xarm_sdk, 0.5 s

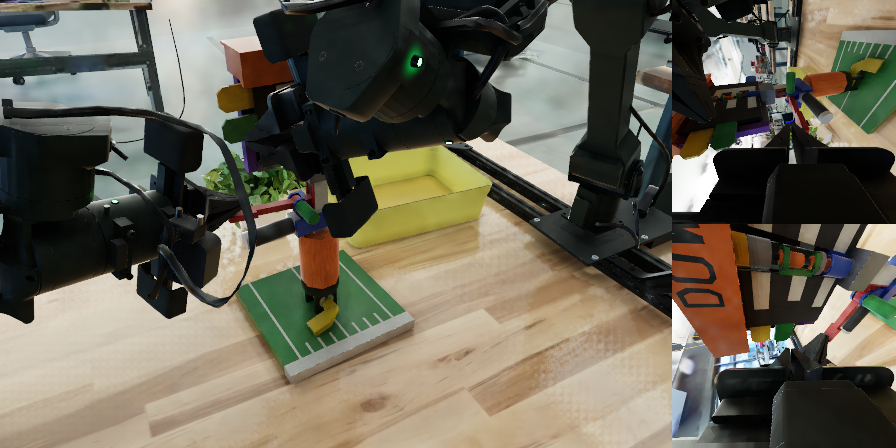R 3 49 273, 79 50 -36, -30 -21 -93, 0. L 33 73 197, 41 -88 -23, -1 25 -97, 0. Camera -391 168 452, 75 -37 -55, -45 -89 0
right.set_servo_cartesian([3.3, 49.4, 273.0, -111.2, -0.7, -57.1])
right.set_gripper_position(0)
left.set_servo_cartesian([33.5, 73.3, 197.2, -103.6, 5.2, -156.6])
left.set_gripper_position(0)

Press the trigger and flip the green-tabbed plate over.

right.set_servo_cartesian([-3.3, 27.9, 282.7, -111.3, -7.0, -51.9])
left.set_servo_cartesian([32.9, 83.8, 213.2, -103.7, -2.6, -156.7])
